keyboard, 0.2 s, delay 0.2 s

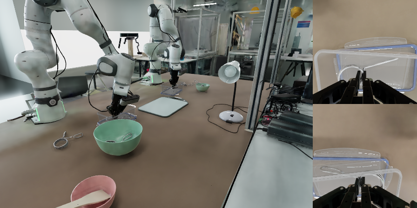R -234 429 912, -27 96 5, -57 -11 -82, 9. L 149 426 1537, -1 99 11, -56 8 -82, 9. Camera 465, 0 36 93, 100 1 0

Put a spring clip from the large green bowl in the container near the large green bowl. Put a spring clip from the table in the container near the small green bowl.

R> w1 z12 L> d1 s1 z11
